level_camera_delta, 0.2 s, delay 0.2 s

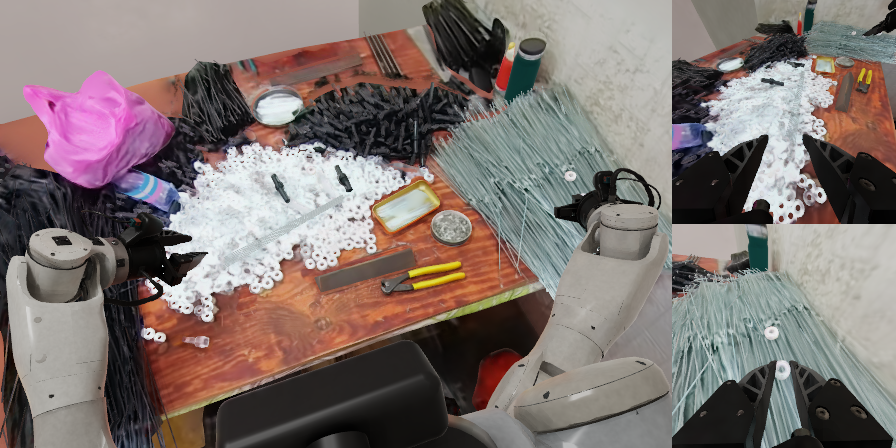R 468 818 590, 17 60 78, 98 -17 -8, 19. L -297 760 462, 53 67 53, 71 0 -71, 45. Camera 882, -4 83 56, 100 4 0

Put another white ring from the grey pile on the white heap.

R496489501500500500490 L500500500500500500501
